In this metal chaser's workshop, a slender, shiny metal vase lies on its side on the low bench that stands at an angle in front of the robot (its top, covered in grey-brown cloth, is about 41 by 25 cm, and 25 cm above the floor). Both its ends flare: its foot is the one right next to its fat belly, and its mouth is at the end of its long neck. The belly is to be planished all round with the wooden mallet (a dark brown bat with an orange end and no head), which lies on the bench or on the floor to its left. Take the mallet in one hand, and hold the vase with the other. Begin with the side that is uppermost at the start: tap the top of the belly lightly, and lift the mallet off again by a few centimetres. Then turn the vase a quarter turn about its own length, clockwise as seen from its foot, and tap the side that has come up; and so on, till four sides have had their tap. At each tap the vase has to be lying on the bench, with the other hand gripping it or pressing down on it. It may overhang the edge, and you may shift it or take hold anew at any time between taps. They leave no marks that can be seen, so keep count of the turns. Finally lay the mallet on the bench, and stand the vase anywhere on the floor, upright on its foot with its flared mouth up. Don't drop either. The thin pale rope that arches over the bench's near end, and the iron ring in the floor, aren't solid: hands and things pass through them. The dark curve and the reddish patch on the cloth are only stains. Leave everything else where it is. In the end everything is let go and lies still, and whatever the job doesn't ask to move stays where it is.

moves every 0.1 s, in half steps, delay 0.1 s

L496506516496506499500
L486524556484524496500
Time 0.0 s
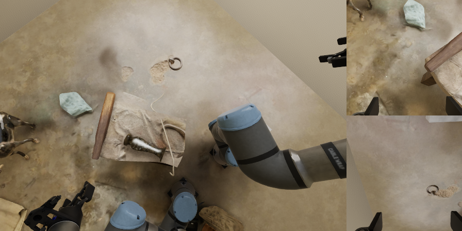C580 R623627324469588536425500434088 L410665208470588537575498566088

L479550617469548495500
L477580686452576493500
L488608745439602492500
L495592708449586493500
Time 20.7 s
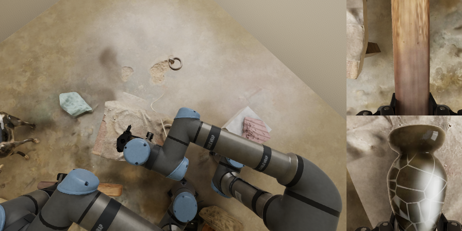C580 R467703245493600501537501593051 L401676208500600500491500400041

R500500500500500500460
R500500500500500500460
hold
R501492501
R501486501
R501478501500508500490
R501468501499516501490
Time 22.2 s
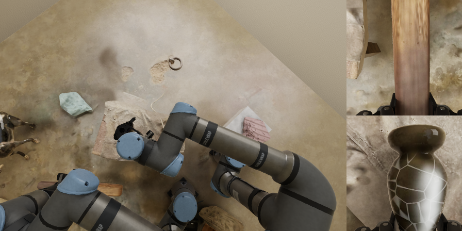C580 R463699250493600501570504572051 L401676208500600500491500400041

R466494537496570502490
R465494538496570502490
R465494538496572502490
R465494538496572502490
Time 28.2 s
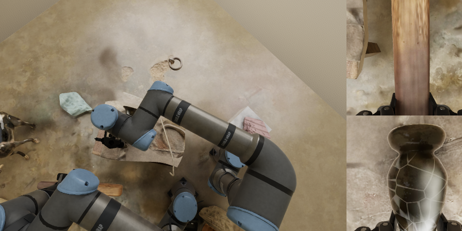C580 R443700270493600501403493523060 L401676208500600500491500400041

R500500500500500500520
R500500500500500500506
hold
hold
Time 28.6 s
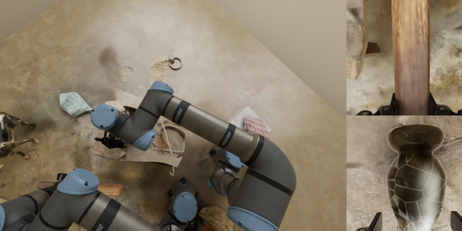C580 R443700270493600501403493523088 L401676208500600500491500400041

R503496511494500500500
R506490520487498502500
R510486528470498505500
R510484534456496509500
R510484534445496512500
R510484534438496514500
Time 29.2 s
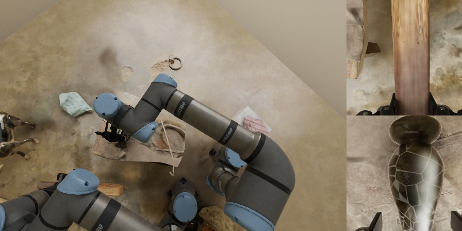C580 R444699273491599491403493523088 L401676208500600500491500400041

R508484532435496516500
R507484531435496516500
R505486524450496513500
R504486523450496513500
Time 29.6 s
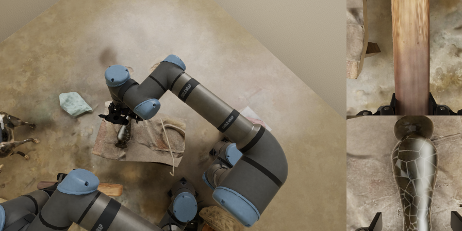C580 R445698277486593465403494523088 L401676208500600500491500400041

R505488521451496512500
R503490517458498510500
R505492518455498510500
R503492517455498510500
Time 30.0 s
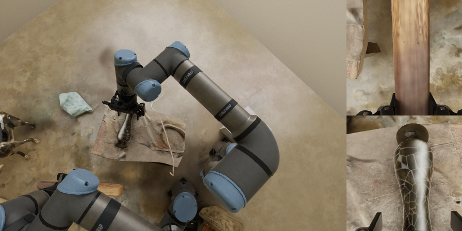C580 R446696279482583447403493523088 L401676208500600500491500400041

R503494517458498510500
R503494517457496511500
R502494515457496511500
R502496515458496510500
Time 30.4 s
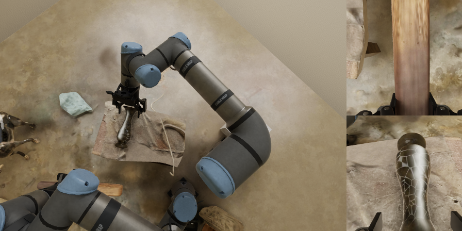C580 R446695281480571433403493523088 L401676208500600500491500400041

R500496511466498507500
R500498511468498508500
R502498510468498508500
R502498510468498508500
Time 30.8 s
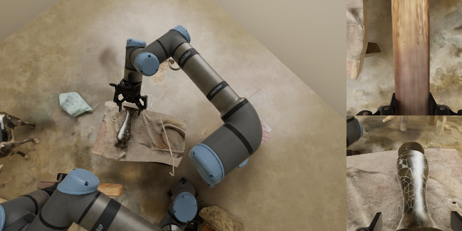C580 R447695283478559422403493522088 L401676208500600500491500400041

R502498510468498508500
R502498510468498508500
R502498507468498508500
R502500507466498507500
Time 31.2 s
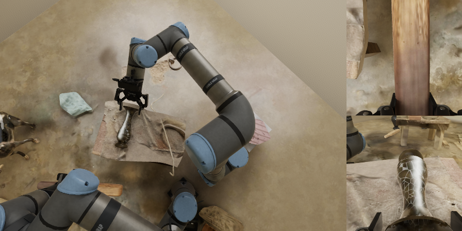C580 R447695284477547415403493522088 L401676208500600500491500400041

R502500507466498507500
R500500506473498505500
R500500506472498507500
R500500506469498507500
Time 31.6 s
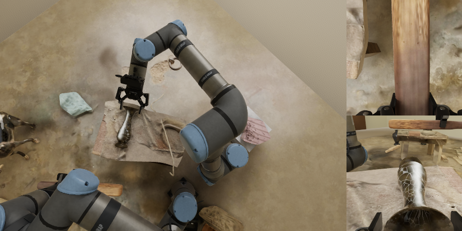C580 R447695284477535409403493522088 L401676208500600500491500400041

R502500507466498507500
R500500506469498507500
R500502506465498508500
R500502506461496510500
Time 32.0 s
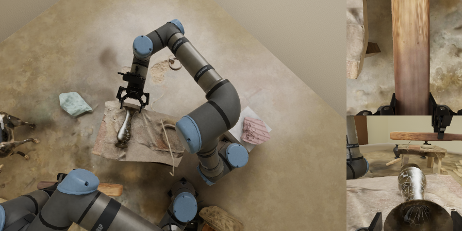C580 R447695285477522405403493522088 L401676208500600500491500400041

R500502506461496510500
R499502504469498507500
R500500503479498505500
R500500503487500502500
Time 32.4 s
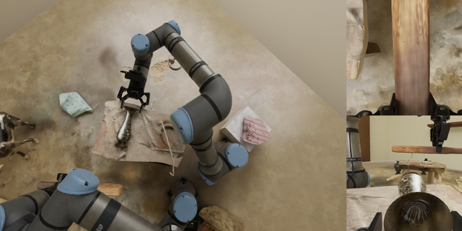C580 R447695285478507403403493522088 L401676208500600500491500400041

R499500501494500500500
hold
hold
hold
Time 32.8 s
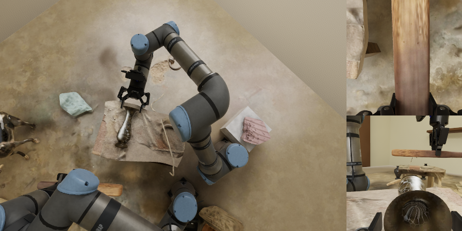C580 R447695285478504403403493522088 L401676208500600500491500400041

hold
R500502497497500500500 L502500504
R500502494 L503498511
R500502494497500500460 L505496521
R500502494497500500460 L507494528
R498502496497500500460 L508492535
L510492539
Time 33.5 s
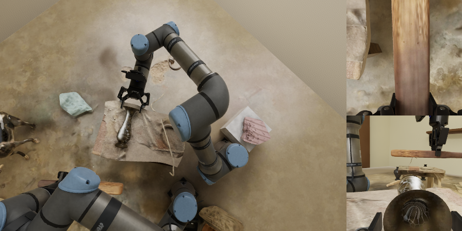C580 R447695285477503403403494523084 L401676210500600500491500400041

R500500497500500500460 L510494542
R500500497500500500460 L510494545
R500500500500500500460 L510494545
R500500503500500500460 L510496545
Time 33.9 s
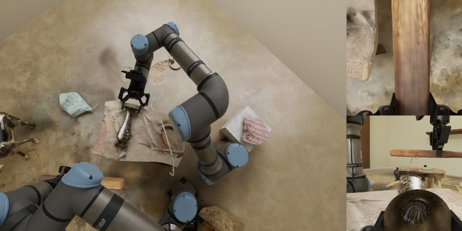C580 R447695285477502403403494523079 L402675215500600500491500400041

R502498510 L510496545
R503498514 L512496546
R505496524 L512496546
R508496529 L512496546
